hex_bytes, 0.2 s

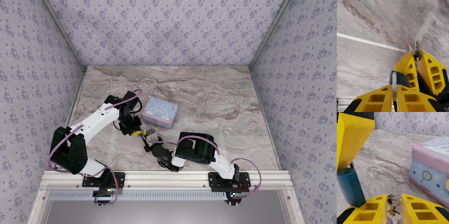R -116 890 388, -52 12 84, 85 -1 53, 14. L -157 840 372, 26 96 -8, 91 -21 37, 4. Camera 945, 0 86 50, 100 0 0

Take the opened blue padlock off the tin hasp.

7FA7FC803800800800EB48297C67EF7FC7FE808FFF
